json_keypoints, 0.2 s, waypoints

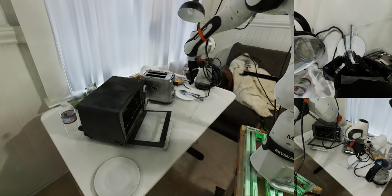R 457 -446 113, -6 -3 -100, 26 97 -4, 22. Camera 230 553 563, 44 -73 -52, -85 -52 2
{"arm": {"points": [463.6, -442.3, 233.2, 451.5, -466.2, 114.4, 462.3, -425.9, 112.5]}}

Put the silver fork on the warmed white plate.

{"arm": {"points": [473.7, -436.3, 236.0, 459.8, -454.5, 116.4, 470.7, -414.8, 116.2]}}
